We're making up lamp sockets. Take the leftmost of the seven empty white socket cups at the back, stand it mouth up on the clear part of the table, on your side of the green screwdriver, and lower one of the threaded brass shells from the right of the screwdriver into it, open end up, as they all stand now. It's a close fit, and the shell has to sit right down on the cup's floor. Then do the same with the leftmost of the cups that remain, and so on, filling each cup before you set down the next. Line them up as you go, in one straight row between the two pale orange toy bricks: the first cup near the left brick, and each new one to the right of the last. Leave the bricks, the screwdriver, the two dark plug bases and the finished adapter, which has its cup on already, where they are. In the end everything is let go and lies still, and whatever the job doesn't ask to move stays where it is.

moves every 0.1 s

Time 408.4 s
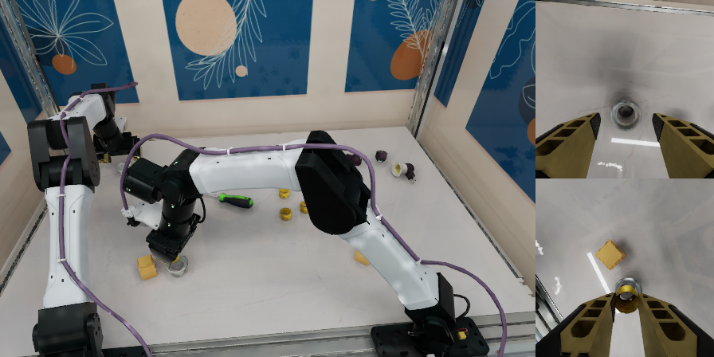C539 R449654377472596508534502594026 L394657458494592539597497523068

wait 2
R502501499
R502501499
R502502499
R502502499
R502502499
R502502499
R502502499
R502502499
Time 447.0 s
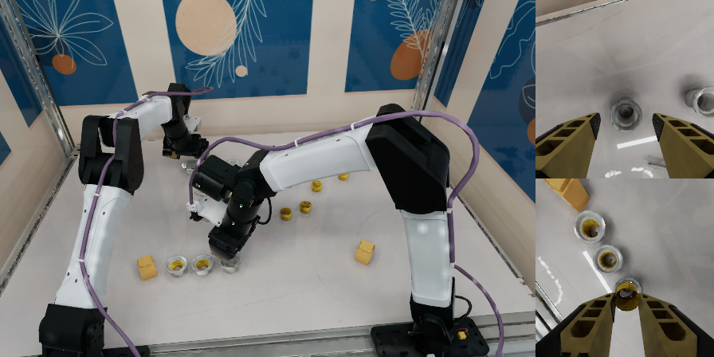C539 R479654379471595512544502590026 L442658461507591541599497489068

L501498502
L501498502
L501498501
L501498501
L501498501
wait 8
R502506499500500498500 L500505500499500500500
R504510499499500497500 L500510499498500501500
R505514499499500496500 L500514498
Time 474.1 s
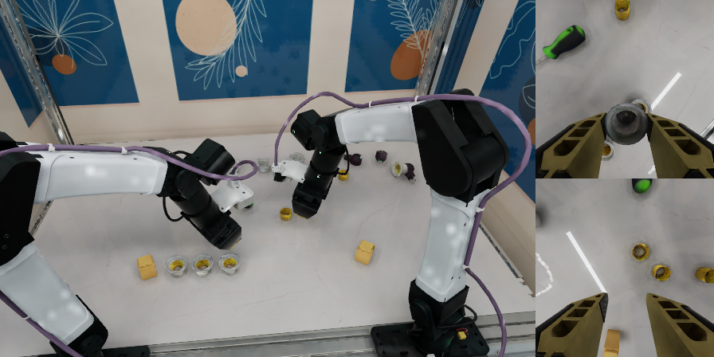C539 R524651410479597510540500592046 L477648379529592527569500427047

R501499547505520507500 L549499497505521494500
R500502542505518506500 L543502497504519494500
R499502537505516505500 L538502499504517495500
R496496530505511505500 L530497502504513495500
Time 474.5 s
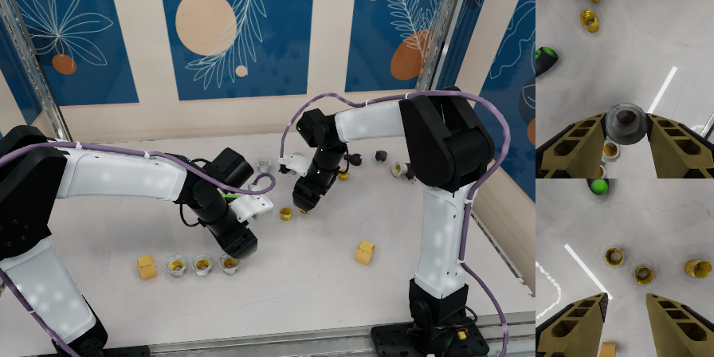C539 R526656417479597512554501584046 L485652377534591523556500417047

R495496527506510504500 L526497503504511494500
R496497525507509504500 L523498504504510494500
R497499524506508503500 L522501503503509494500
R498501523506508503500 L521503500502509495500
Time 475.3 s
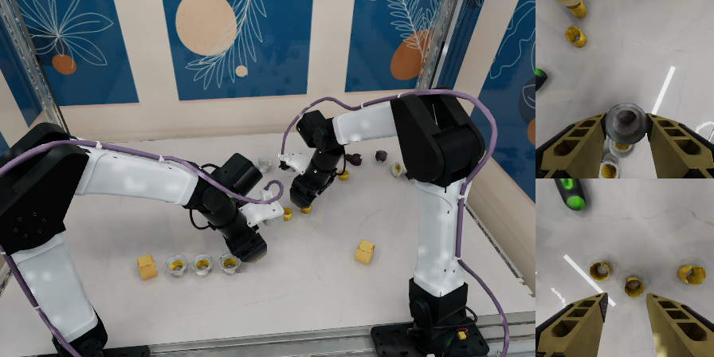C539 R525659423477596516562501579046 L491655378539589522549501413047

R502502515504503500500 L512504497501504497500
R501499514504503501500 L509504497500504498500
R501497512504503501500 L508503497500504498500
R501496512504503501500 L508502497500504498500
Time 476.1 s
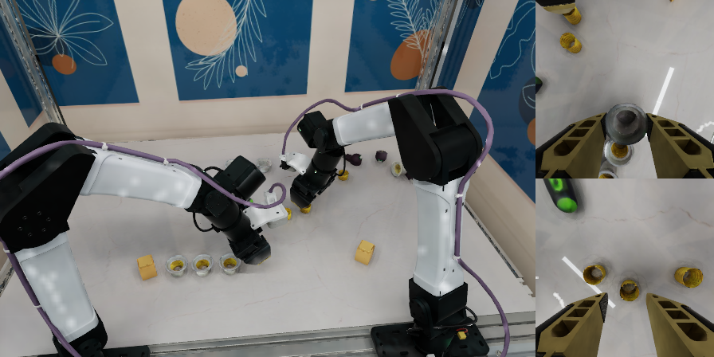C539 R526660425477596518563500578046 L493656378541589522546500411047

R500497507503501500500 L502500499
R500497505
R500497504 L501498501
R499498502 L501498501
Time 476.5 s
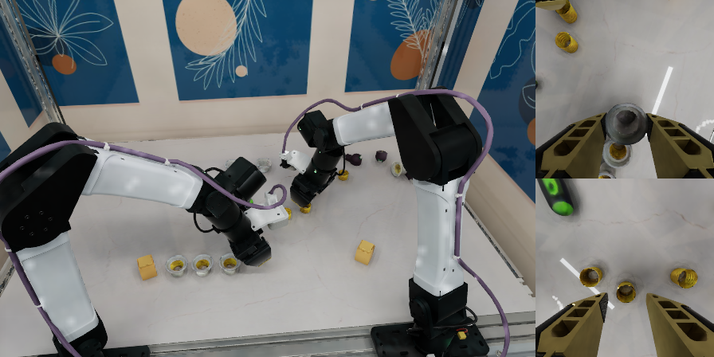C539 R526660426477595520564499577046 L493656377541589521546500411047

R499498502 L501498501
L501498501
L501498501
L501498501
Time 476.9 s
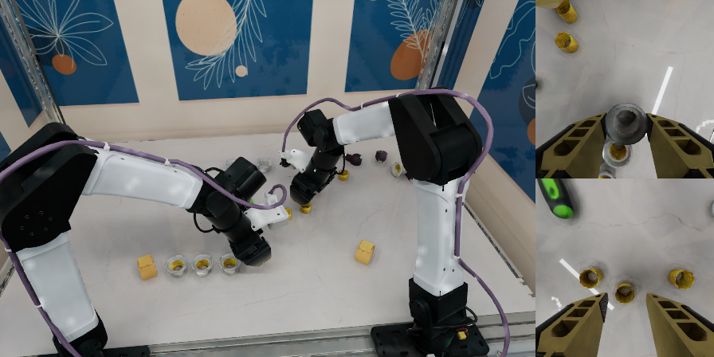C539 R526659426477595521564499577046 L494656377541589521545500411047

L501498501
L501498501
L501498501
L501498501
L501498501
L500498501
L500499501
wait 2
R501507498498500499500 L499506500499500501500
R502513496496500498500 L497512499498500503500
R502513496496500498500 L497513499497500503500
R502513496496500498500 L497515498497500503500
R501510497497500499500 L497513498497500503500
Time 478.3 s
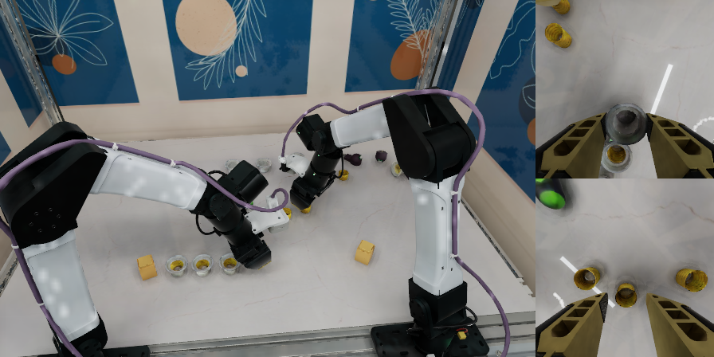C539 R526663426479596517564500577046 L493659377539590519545499411047

R501509497497500499500 L497513498498500503500
R501507497 L498510499
R501505497 L497510499498500502500
R501505498 L497510499
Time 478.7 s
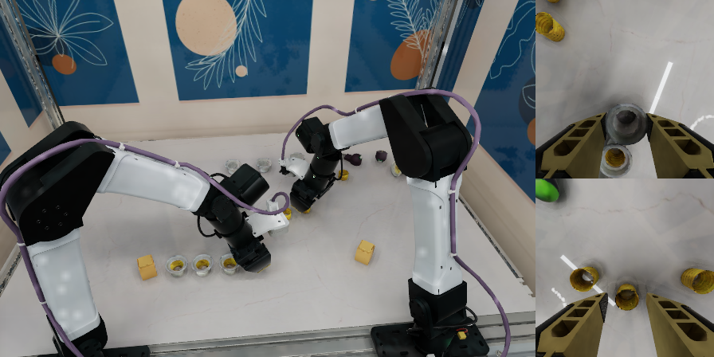C539 R526665425480597516564501577046 L493661376537591517545498411047

R501505497498500499500 L497511498498500502500
R501505497 L497511498
R501505497 L497510498498500502500
R501503498 L498508499
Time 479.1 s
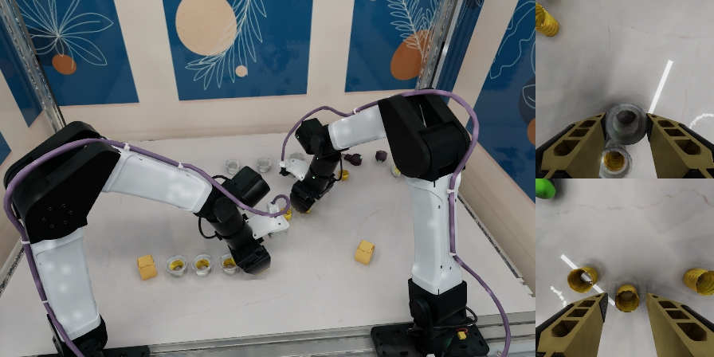C539 R527666425480597515564501577046 L492663376536592516545498411047

R501502498 L498507499
R501501498 L498505499
R501501498 L498504499
R501501498 L498504499
R501501498 L498504499
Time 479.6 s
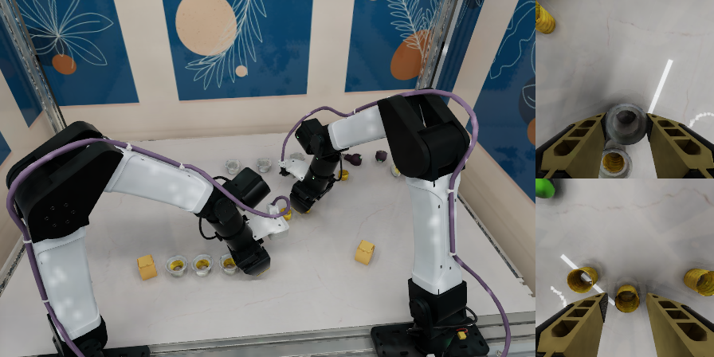C539 R527666425480597515564501577046 L492664376535592515545497411047

R501501498 L498503500
R501500498 L498503500
L499502500
hold
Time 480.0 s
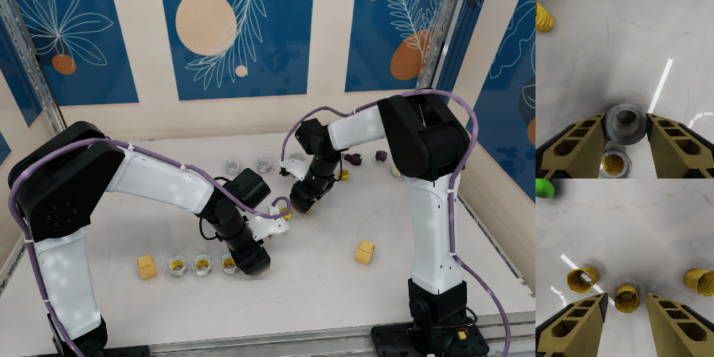C539 R527666425480597515564501577046 L492664376535592515545497411047

hold
hold
L499501499
L499501499
L499501498
L499501498
L499501498
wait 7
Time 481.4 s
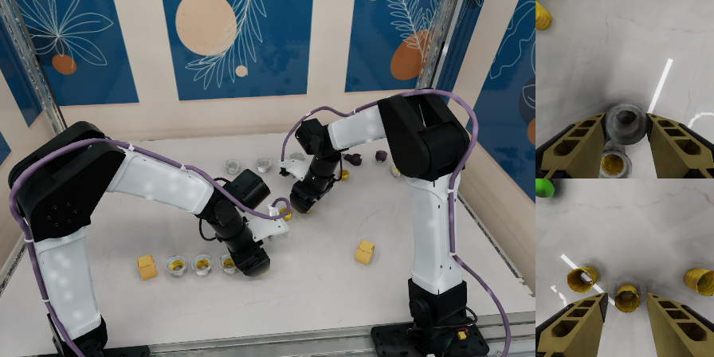C539 R527666425480597515564501577046 L492665376535592515545497411047

R500500500500500500475 L500500500500500500521
R500500500500500500475 L500499501500500500521
R500500500500500500487 L500499500500500500513
hold
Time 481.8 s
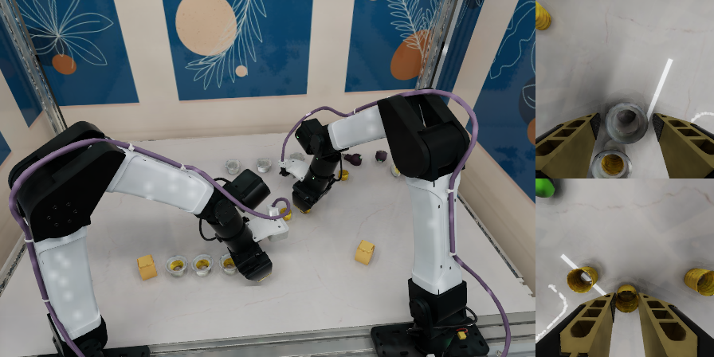C539 R527666425480597515564501577026 L492665376535592515545497411068

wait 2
R500500500500500500506 L501494502501500499500
L502489502502500498500
L504477504505500495500
L506466506507499493500
L502456512507496493500
L496454516505493495500
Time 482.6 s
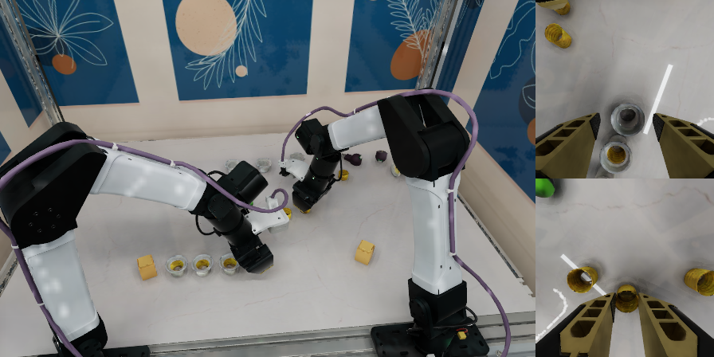C539 R527666425480597515564501577026 L493659377540590519545499411068

L486465524502490497500
L478473532501487498500
R499495501502500501500 L472481535500486498500
R499490502503500502500 L473485534500487498500
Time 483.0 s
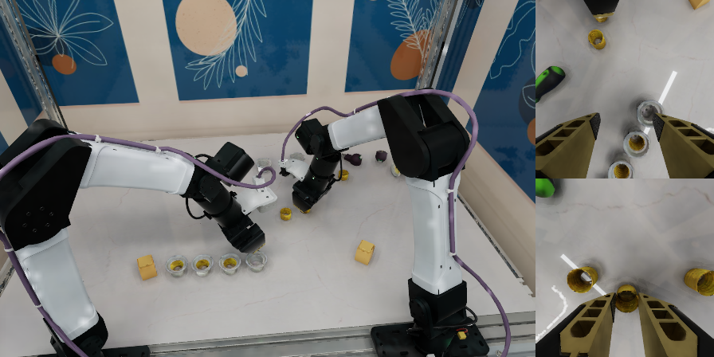C539 R527666425480597515564501577026 L487653386539589525556499417068

R497478504505500503500 L476486535501488498500
R496467506507499504500 L478488536501489498500
R491457500506498504500 L479491537501490498500
R486449494506497504500 L480495538500490498500
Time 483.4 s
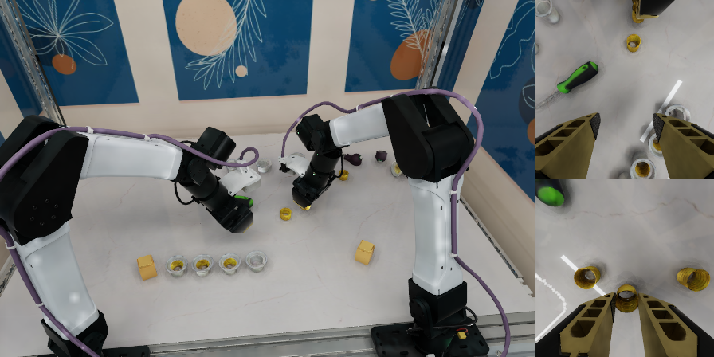C539 R526661426479596517564500577026 L479650397537587532566499425068

R480453482505497504500 L481497539500490499500
R477461471503496503500 L483497540500490499500
R476472463501496502500 L485495542501490498500
R478481461500497501500 L486496542501490498500
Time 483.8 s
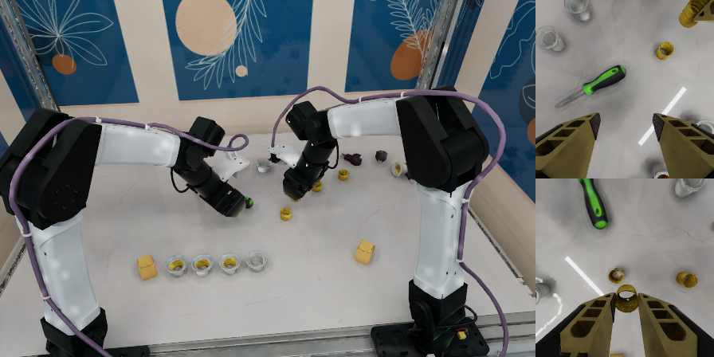C539 R518650419475595518559500581026 L474651409535587536573499432068

R481489460500498501500 L488496543501489498500
R482494459 L490496544500488498500
R482495459500499501500 L492496546500488498500
R481495461 L491497545500487498500
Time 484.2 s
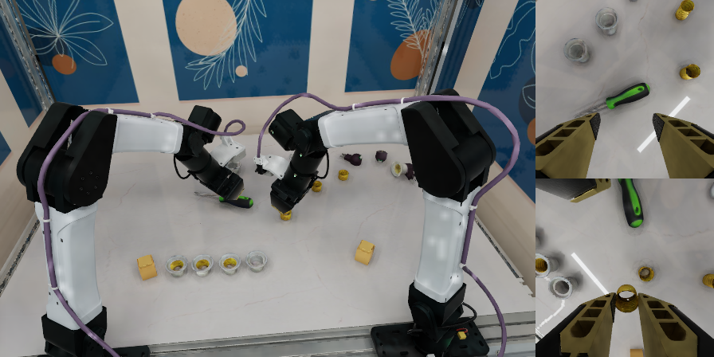C539 R511650407475596515556502583026 L472650423533585541579499438068

R481495463502499502500 L491499544499486499500
R481495464502499502500 L492500542499485499500
R480497465503500502500 L493501543499485500500
R479498467503500503500 L492503543499484501500
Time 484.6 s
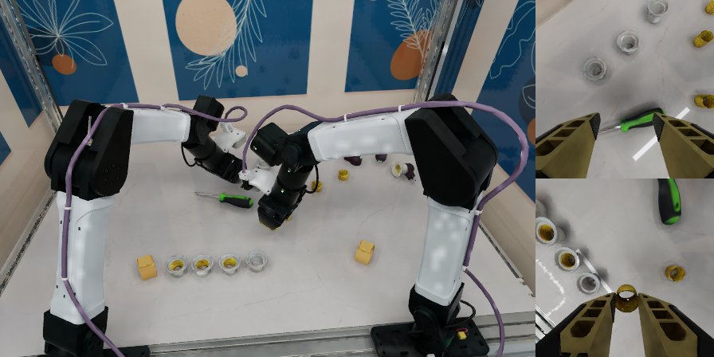C539 R504651394476596512552503585026 L473650436532584544584496446068

R478502468503500504500 L491505544499483501500
R477503471504500505500 L491508543499483502500
R479503477505501506500 L490511540498483502500
R482502483505501506500 L490512535498484502500
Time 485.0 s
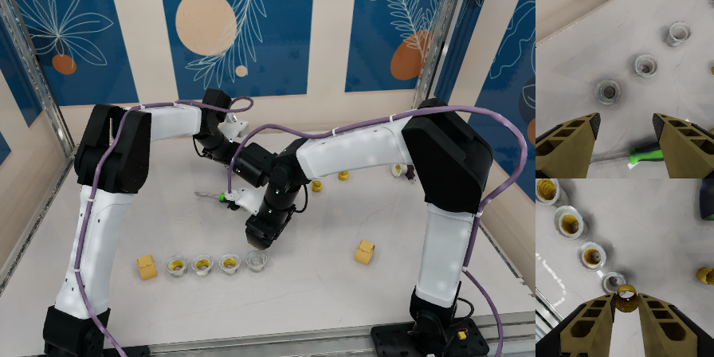C539 R498654384476597510550503587026 L475652450529583548589495455068

R485501489505502506500 L489512528498485502500
R488499494505502506500 L488511522498487503500
R490499496504502505500 L488509518498489503500
R492499498504501504500 L488508516499490503500
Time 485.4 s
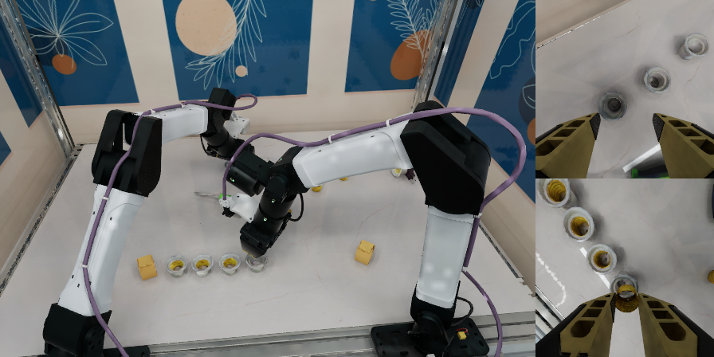C539 R496655381475596512550503586026 L476655456526583550592494461068

R493499498504501504500 L488507514499490503500
R493499498504501504500 L488508513499491503500
R494500498503501504500 L487506510499492503500
R495500499503501504500 L487506510499493503500
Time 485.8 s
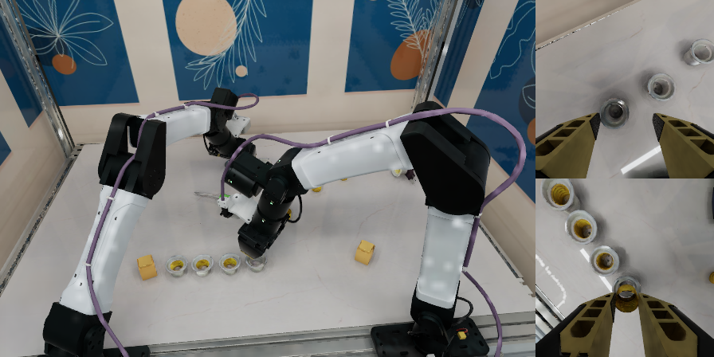C539 R495655380474596512551503586026 L476656459525583550593494463068

R496500500503500503500 L488506510499493503500
R496500500503500503500 L488507513499493503500
R496500500503500503500 L488507509499494503500
R497499500503500503500 L487507506498494504500
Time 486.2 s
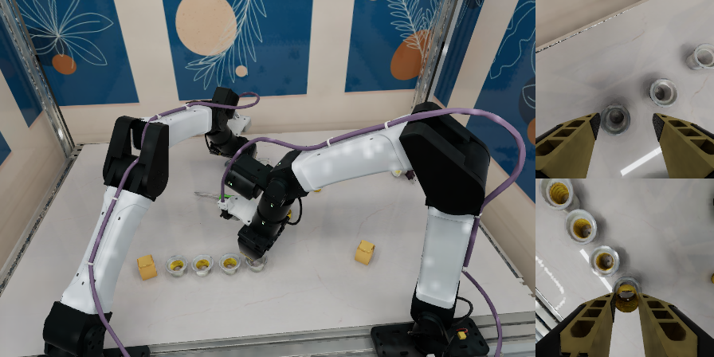C539 R495656380474596513551502586026 L477656461525583551593494464068

R497497501502500503500 L487505504498494504500
R497495502502500503500 L487504504499494503500
R497494501 L487505504499494503500
R499495501 L487505504499494503500
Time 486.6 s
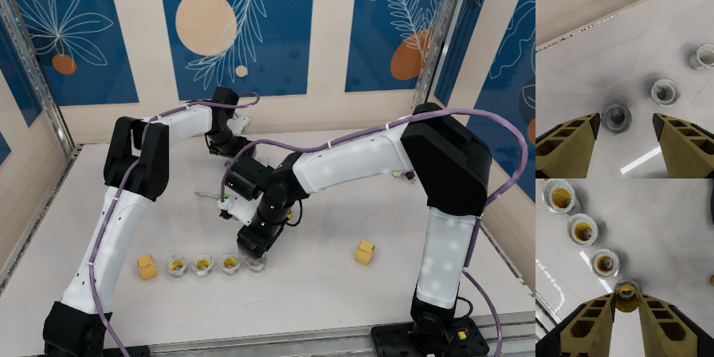C539 R494655380471595515551502586026 L476657461523583550594495465068

R500497500 L488505503499495503500
L492504502499496502500
L496501501
hold
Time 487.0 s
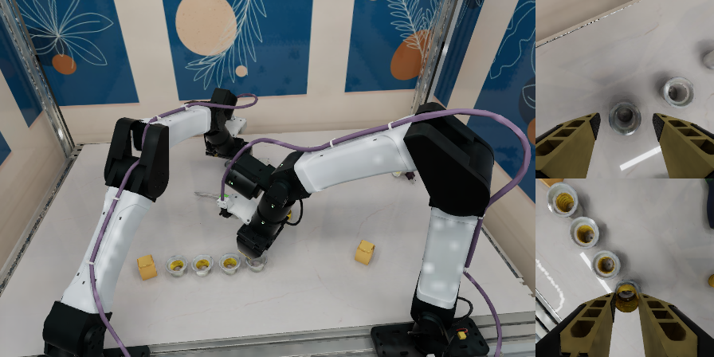C539 R494655380471594515551502586026 L473658462519584550595497469068

L502498501
L502499500
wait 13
R502507498499500497500 L500507499
R503511498498500496500 L500512499498501501500
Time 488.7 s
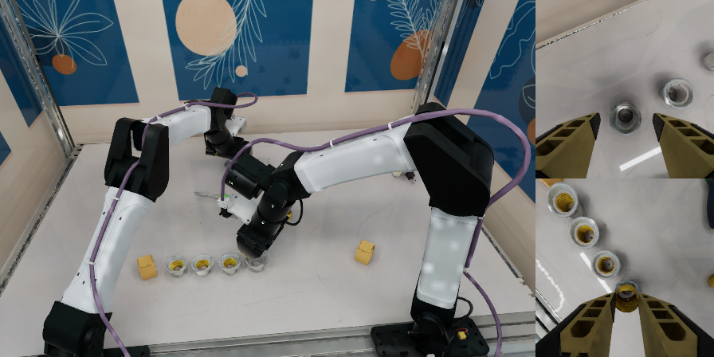C539 R494655380471594515551502586026 L473658462519584550595497470068

R504515498498500495500 L500515498
R504515498497500495500 L500512499
R504518497497500494500 L500510499499500500500
R505520497497500494500 L500509499499500500500
